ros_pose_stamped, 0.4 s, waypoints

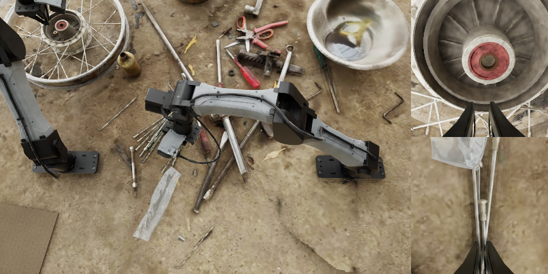R 64 83 5, -32 15 -94, 39 92 2, 8. L 454 538 112, 2 5 -100, -99 -10 -2, 16. Camera -141 -11 767, 29 2 -96, 2 -100 -1
right_pose: {position: {x: 0.0644, y: 0.0833, z: 0.0047}, orientation: {x: -0.194, y: -0.965, z: -0.044, w: 0.173}}
right_gripper: {position: 0.0076}
left_pose: {position: {x: 0.4541, y: 0.5375, z: 0.1121}, orientation: {x: -0.742, y: 0.669, z: 0.011, w: 0.024}}
left_gripper: {position: 0.0160}

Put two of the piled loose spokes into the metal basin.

right_pose: {position: {x: 0.0688, y: 0.0929, z: 0.0907}, orientation: {x: -0.179, y: -0.960, z: -0.125, w: 0.174}}
right_gripper: {position: 0.0000}
left_pose: {position: {x: 0.4489, y: 0.5369, z: 0.1475}, orientation: {x: -0.742, y: 0.668, z: -0.011, w: 0.051}}
left_gripper: {position: 0.0170}
